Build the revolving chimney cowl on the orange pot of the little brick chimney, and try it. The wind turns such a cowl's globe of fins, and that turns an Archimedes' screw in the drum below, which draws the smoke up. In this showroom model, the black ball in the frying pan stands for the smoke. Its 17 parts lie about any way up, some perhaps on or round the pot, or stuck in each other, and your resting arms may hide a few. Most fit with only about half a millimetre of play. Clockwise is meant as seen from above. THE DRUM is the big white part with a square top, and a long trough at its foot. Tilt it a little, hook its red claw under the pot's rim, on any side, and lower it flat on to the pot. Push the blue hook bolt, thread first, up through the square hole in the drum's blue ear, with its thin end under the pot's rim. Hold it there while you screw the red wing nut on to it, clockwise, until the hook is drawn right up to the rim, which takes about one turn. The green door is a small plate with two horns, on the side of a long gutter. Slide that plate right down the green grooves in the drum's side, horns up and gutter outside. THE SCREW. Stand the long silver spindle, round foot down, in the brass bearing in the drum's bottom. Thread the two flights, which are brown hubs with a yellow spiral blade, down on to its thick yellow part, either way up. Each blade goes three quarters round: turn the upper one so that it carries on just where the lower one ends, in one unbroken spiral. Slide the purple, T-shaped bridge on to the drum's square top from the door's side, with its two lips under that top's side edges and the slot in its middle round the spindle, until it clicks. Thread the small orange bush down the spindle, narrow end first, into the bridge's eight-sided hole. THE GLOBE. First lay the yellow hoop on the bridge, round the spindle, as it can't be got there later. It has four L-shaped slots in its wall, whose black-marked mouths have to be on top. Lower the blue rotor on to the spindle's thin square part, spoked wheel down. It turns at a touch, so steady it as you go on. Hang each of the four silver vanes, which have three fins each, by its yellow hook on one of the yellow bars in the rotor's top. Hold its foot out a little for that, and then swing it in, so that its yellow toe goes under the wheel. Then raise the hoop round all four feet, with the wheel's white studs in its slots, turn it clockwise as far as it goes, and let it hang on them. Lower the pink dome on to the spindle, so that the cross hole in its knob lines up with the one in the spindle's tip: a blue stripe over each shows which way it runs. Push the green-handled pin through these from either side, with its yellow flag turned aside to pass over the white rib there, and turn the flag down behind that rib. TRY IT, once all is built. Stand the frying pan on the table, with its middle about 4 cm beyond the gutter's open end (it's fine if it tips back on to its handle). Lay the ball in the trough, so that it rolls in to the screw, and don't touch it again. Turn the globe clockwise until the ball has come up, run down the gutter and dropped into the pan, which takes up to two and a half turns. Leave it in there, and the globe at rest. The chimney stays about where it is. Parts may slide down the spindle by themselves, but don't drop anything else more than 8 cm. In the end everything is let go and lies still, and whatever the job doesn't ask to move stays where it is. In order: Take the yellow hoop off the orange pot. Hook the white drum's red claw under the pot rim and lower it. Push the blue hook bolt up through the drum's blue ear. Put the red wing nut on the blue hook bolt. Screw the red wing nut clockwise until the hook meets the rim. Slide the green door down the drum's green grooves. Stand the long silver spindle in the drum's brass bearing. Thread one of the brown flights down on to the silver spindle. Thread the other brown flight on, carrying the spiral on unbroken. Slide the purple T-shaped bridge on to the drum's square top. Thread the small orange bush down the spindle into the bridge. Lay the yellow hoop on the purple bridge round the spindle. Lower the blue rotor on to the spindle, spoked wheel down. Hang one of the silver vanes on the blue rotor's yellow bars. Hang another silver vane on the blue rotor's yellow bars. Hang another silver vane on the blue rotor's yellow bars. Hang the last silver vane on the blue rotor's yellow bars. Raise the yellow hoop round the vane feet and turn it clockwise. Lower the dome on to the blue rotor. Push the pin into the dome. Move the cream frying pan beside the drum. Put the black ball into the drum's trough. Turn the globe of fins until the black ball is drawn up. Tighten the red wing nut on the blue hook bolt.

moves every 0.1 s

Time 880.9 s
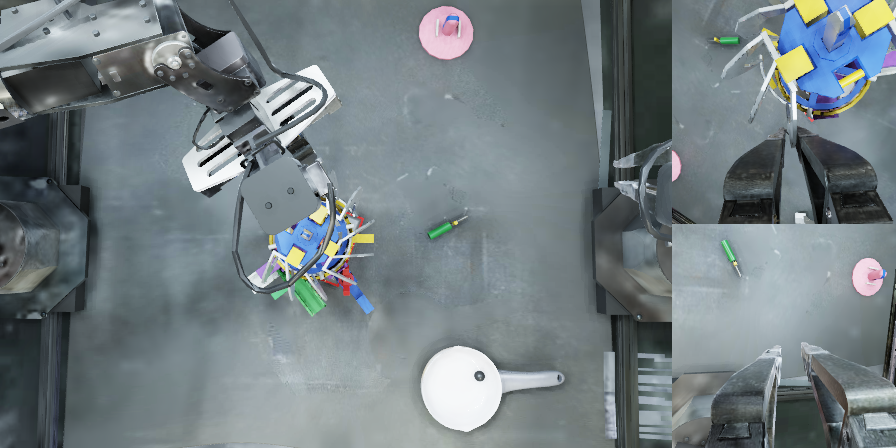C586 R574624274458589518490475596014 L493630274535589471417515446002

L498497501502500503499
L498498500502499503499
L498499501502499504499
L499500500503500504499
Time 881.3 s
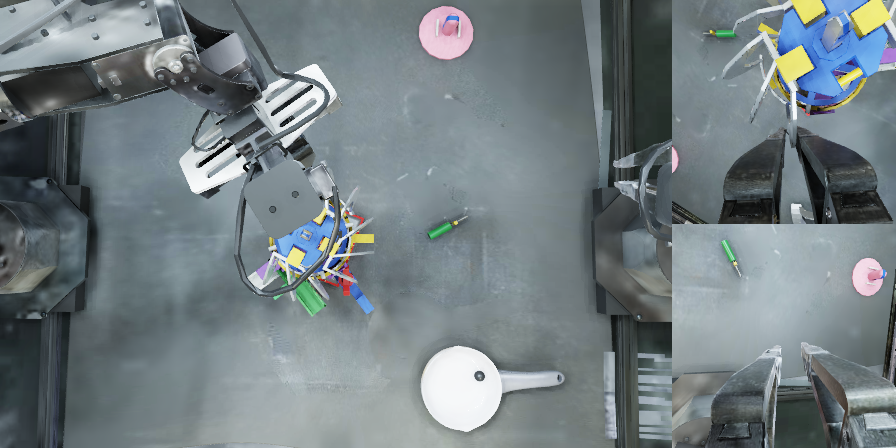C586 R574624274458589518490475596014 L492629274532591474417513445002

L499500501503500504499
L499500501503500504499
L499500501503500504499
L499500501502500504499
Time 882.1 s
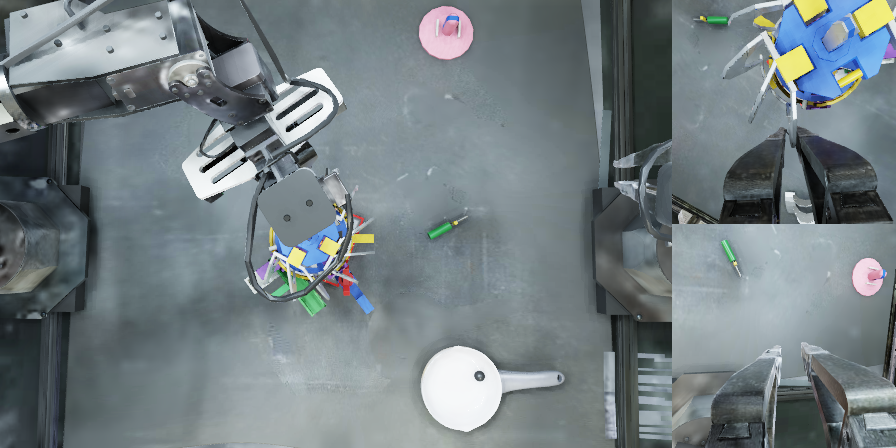C586 R574624274458589518490475596014 L492629274526594478418510444002

L497504500499498501499
L497506500498499502499
L497506501
L498505500496500502499
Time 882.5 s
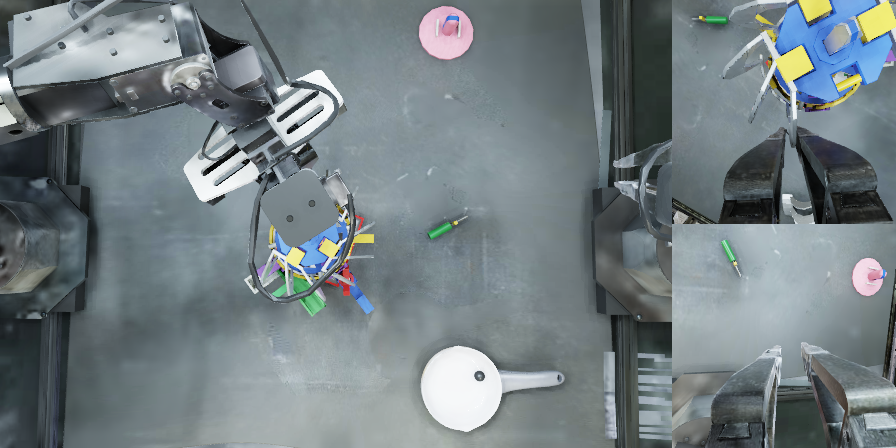C586 R574624274458589518490475596014 L492630274526594476418508443002

L498505500494501503499
L499503500493501504499
L499503501493501504499
L499502500492501504499
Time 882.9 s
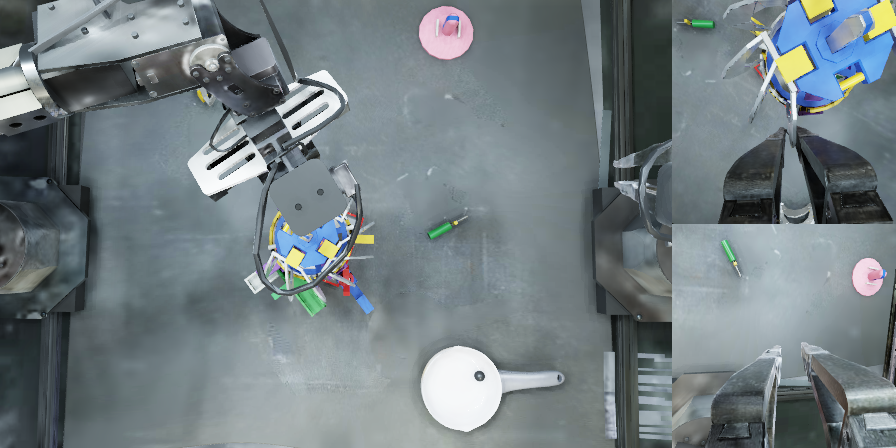C586 R574624274458589518490475596014 L491631273521593469418499443002

L499501499492501504499
L499500501495501502499
hold
hold
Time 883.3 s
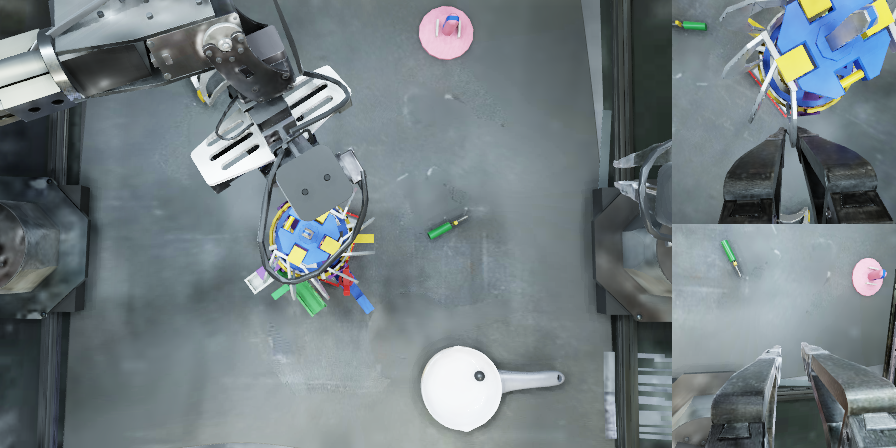C586 R574624274458589518490475596014 L491632273518592464418494443002

hold
hold
hold
hold
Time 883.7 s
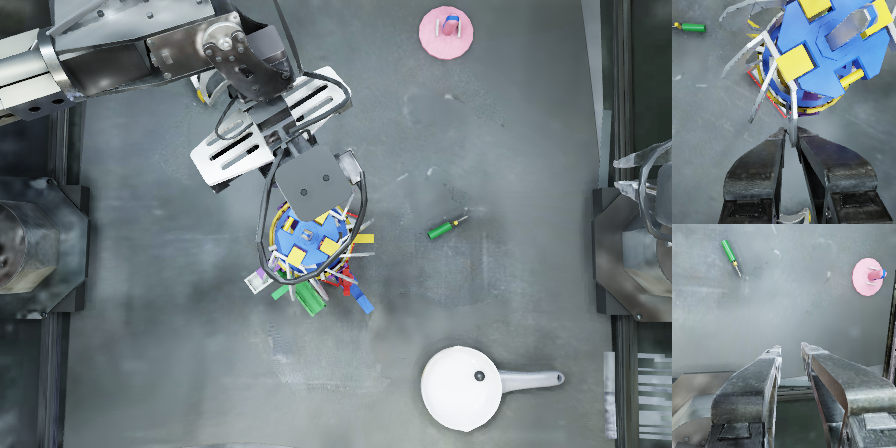C586 R574624274458589518490475596014 L491632273518591464417494444002

hold
L500500500500500500514
L500500500500500500513
L500500499500500500510
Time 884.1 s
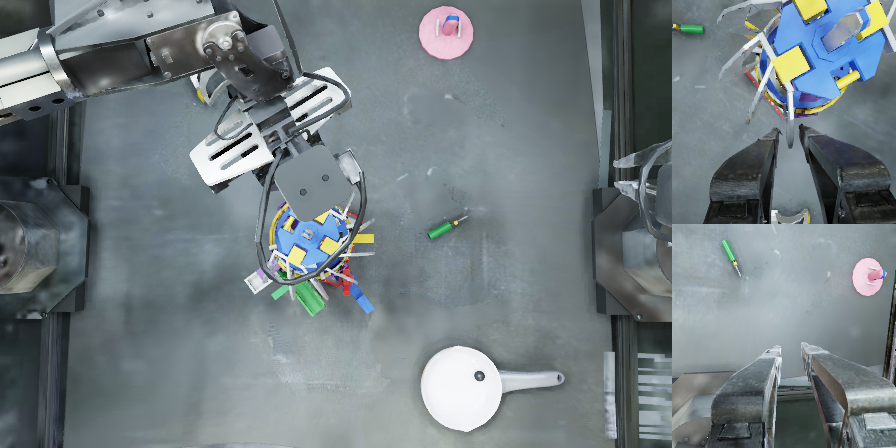C586 R574624274458589518490475596014 L491631273518591463417494444013

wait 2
L501500502
hold
L499490505
L497481508501499499500
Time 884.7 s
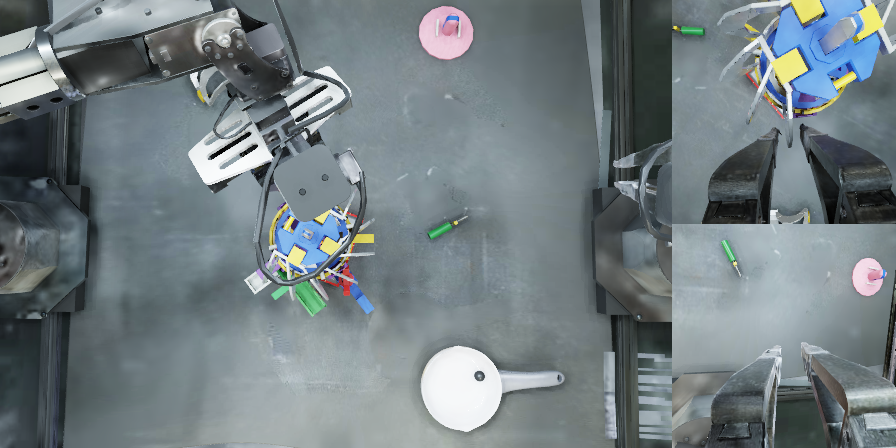C586 R574624274458589518490475596014 L491631273518591463417494444014

L495476512500497499500
L494474515500495500500
L493476516499490501507
L493479515498487502507
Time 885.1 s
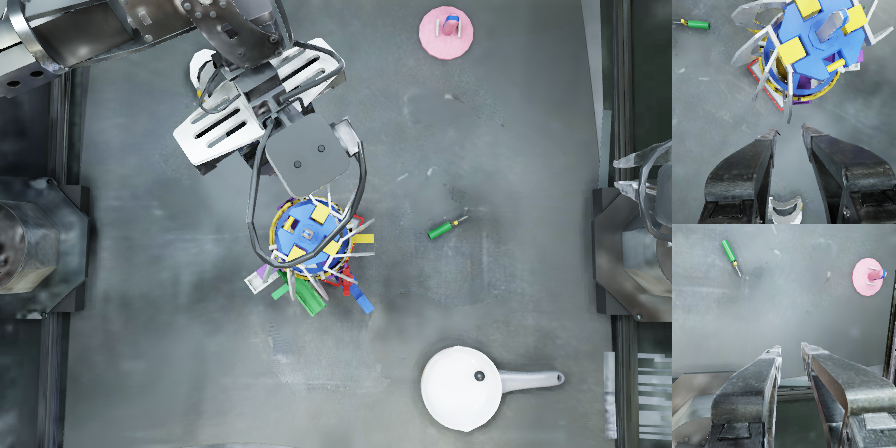C586 R574624274458589518490475596014 L490624276518591462419492442016

L493486515496481503500
L493493514494477505500
L492499515493473506500
L491503514492471507500
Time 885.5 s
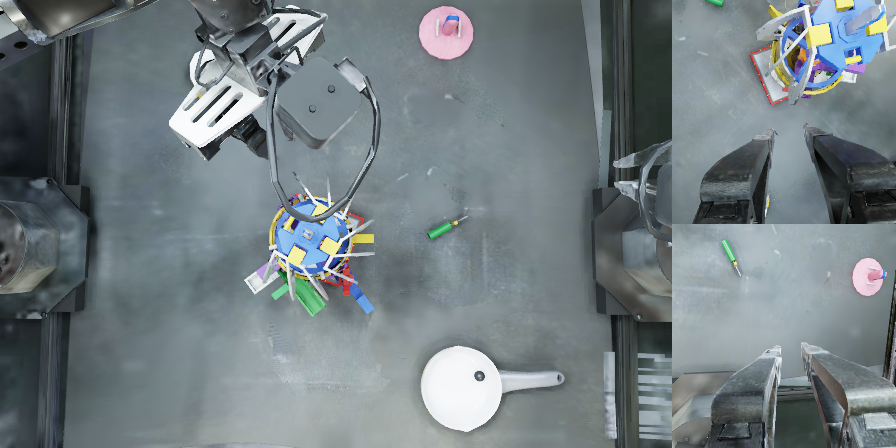C586 R574624274458589518490475596014 L488623281522589460441479422020

L491504515492469507500
L491505515491468507500
L491507514490468507500
L491507514490469507500
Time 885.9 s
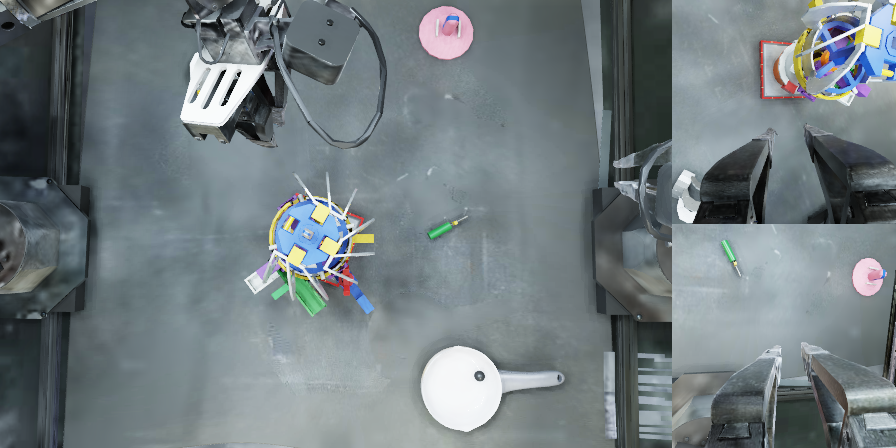C586 R574624274458589518490475596014 L485626285528587459477464410020

L491507514490469508500
L490506514490469508500
L491506514489469507500
L490507514489469507500
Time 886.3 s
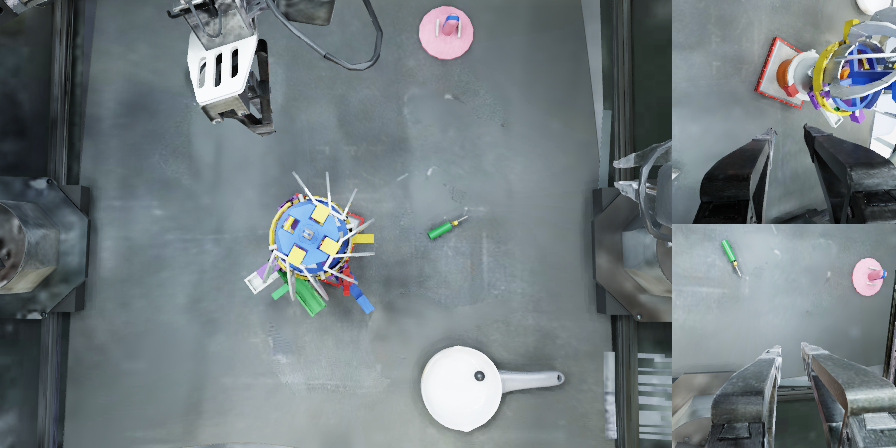C586 R574624274458589518490475596014 L483629289534584458515451414020

L490507514489469508500
L490506514489469508500
L490507513489469508500
L490507514488469507500
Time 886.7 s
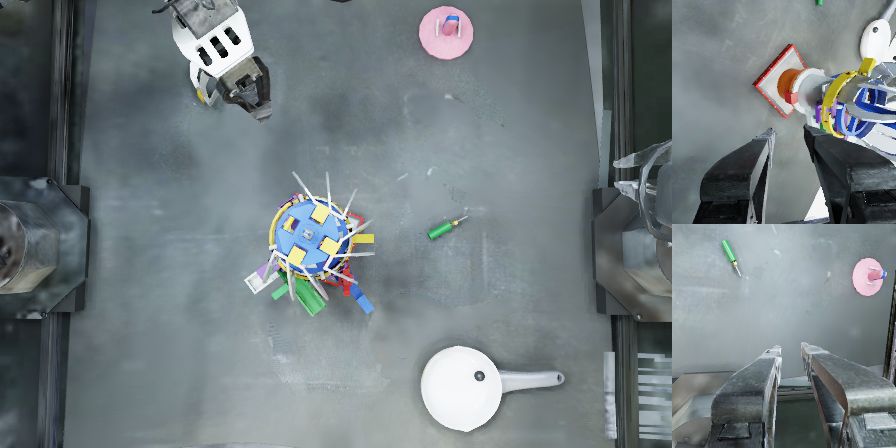C586 R574624274458589518490475596014 L481632293540582459550443435020

L489507514488469507500
L488508514488470508500
L488508514487470508500
L488508513487470507500
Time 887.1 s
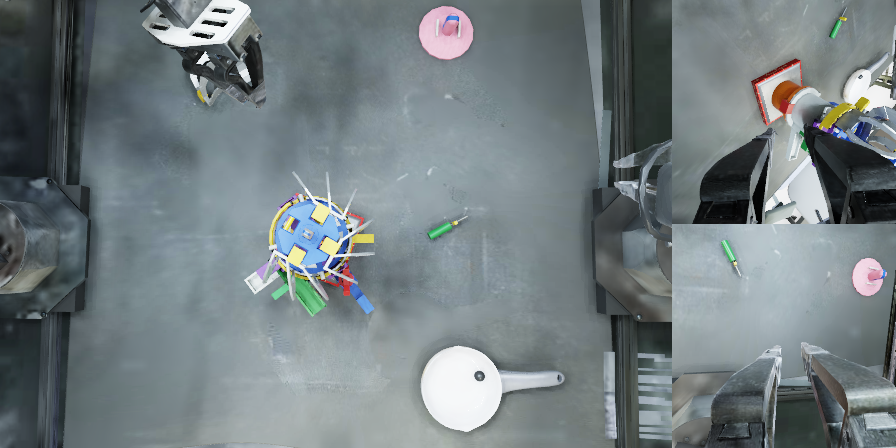C586 R574624274458589518490475596014 L479635296546580461572441464020

L488507513487470507500
L487508514487470507500
L487508513486470507500
L487508513486470507500
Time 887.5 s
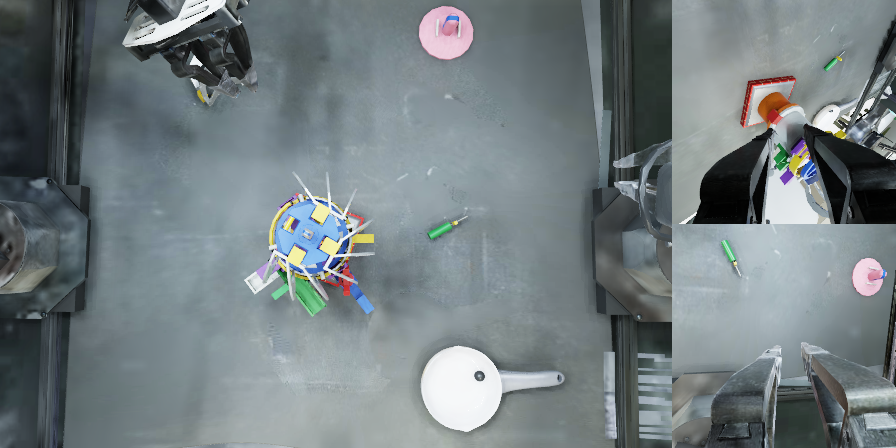C586 R574624274458589518490475596014 L475638301553577465584446508020

L486508513486470507500
L486509513486471507500
L485510513485471507500
L484510513485471507500
